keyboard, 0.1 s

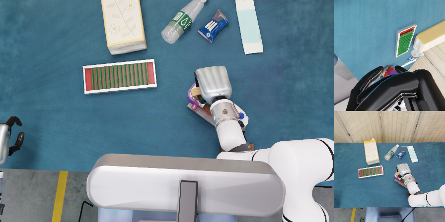R 93 935 236, -51 86 -7, -13 0 99, 21, tips -22 103 110, -42 122 137, -43 79 92, -54 79 74, -68 84 61. L -414 931 125, 62 67 40, -6 -47 88, 17, tips 29 97 114, 53 115 133, 49 78 87, 63 78 74, 72 83 55. Camera 1117, 0 98 19, 100 0 0

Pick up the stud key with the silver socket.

R> d2 r1 w3 q1 x21
